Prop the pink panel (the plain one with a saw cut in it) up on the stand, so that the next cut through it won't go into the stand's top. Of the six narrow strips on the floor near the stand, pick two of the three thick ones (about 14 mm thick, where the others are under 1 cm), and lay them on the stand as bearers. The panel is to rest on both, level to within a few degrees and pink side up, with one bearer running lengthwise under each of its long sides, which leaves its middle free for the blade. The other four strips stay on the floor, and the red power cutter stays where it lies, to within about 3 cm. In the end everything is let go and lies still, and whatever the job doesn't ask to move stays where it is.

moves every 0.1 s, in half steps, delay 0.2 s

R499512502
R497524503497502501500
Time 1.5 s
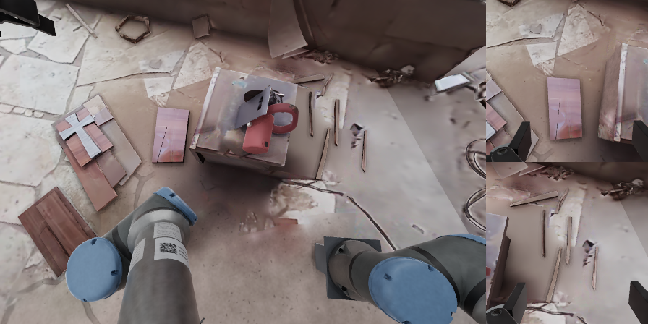C573 R596560311504588547600499492088 L412561324504587549600498496087

R496532505496502500500
R496532505495502502500
R496532505496500500500
R496532505496502500500
R495532507496502500500
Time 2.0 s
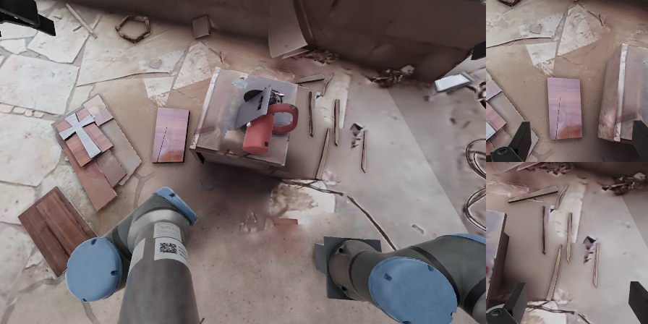C573 R596566311504589545600500491088 L412561324504587549600498496087

R496526505
R496526505496500500491
R497528503496502500491
R496534505496502500492
R496534505497502503500
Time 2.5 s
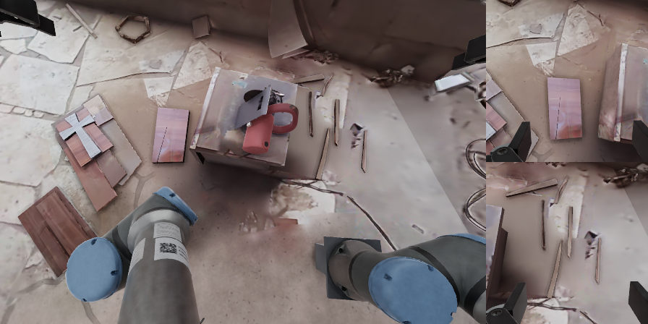C573 R595572312505591542600499490083 L412561324504587549600498496087

R495532507495502502500
R496532505
R496532505496502500500
R497526503
R496526505496500500495
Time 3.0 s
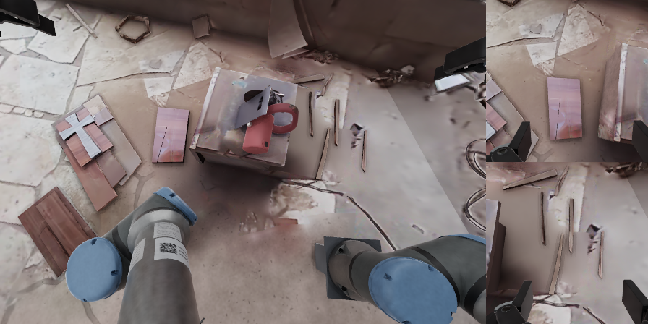C573 R594580313504592539599500489079 L412561324504587549600498496087

R496528505496502500495
R496532505496502500495
R496532505496502500500
R496532505
R496534505495502502500
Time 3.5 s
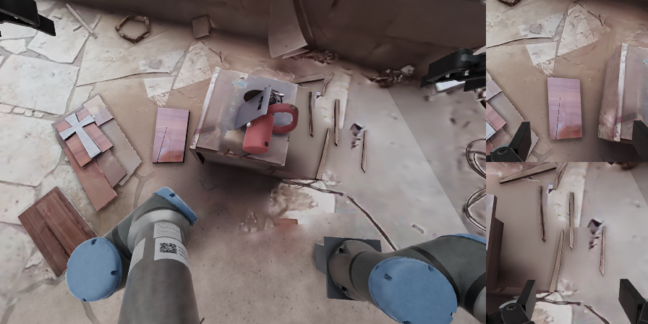C573 R593586314504593536599500488074 L412561324504587549600498496087

R496534505
R499526504
R497526503496502500500
R496526505496502500495
R496534505494502500495
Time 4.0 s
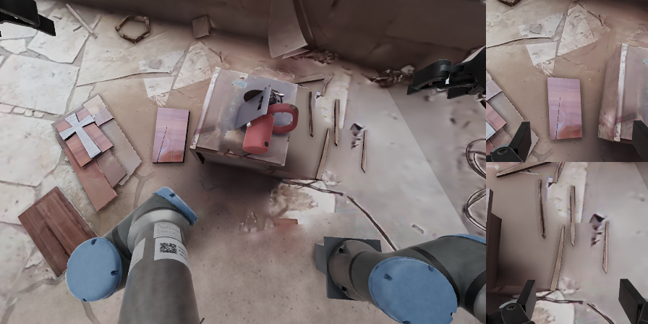C573 R593593315504594533599501487074 L412561324504587549600498496087

R496532505
R496534505496502500500
R496532505495502502500
R496532505
R497526503
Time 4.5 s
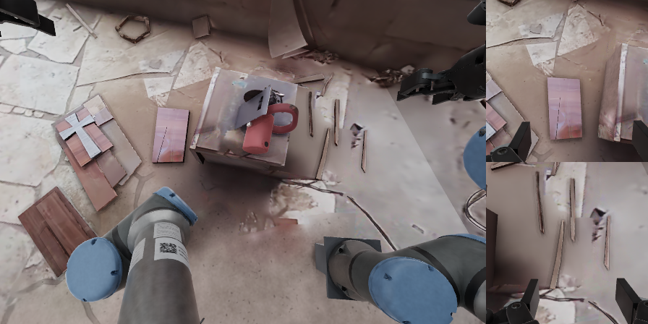C573 R592600316504595530599500485069 L412561324504587549600498496087

R496526505497502501495
R496528505496502500495
R496532505
R496534505496502500500
R496532505
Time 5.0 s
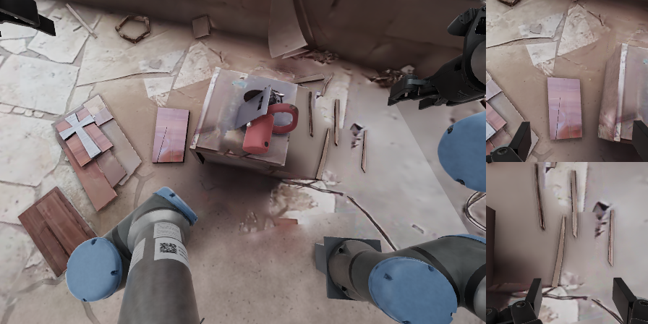C573 R591607317504596527599501484064 L412561324504587549600498496087

R496534505495502502500
R496532505495502502500
R497526503
R497526503496502500500
R497528503
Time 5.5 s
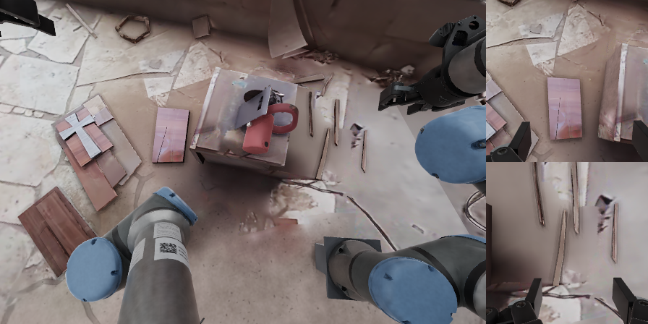C573 R590614318503597523598501483064 L412561324504587549600498496087

R496534505496502500500
R496532505
R496532505496502500500
R496532505495502502500
R496532505495502502500
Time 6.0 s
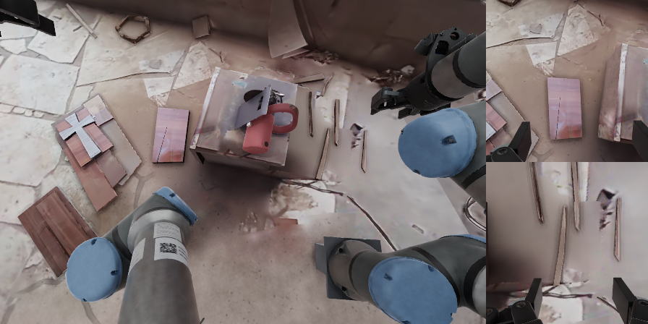C573 R589621319503598520598501481064 L412561324504587549600498496087

R497526503
R497526503496500500491
R496528505496500500491
R495532507496502500492
R495530507497502501500
